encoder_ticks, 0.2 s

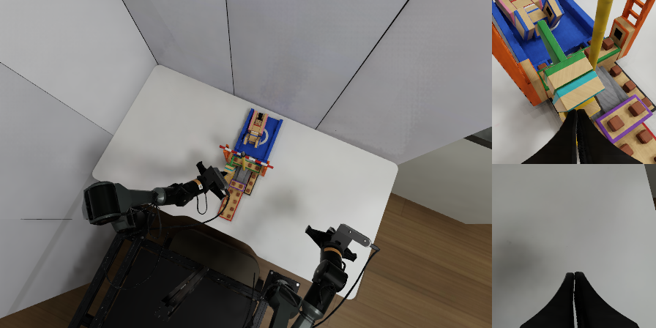R joints -14 56 -44 3 48 -6, 254 -352 241, 55 -6 -83, -12 -99 -1, 0. L joints -48 97 -32 -35 -23 21, 297 68 103, 66 -37 -66, -49 -87 0, 0. Camera 153 -96 1151, 20 10 -97, 42 -91 0
1892,2683,1546,2086,2589,1982,0,1502,3149,1688,1654,1783,2290,0

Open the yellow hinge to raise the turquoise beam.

1892,2683,1546,2086,2589,1982,0,1506,3140,1677,1660,1767,2286,0
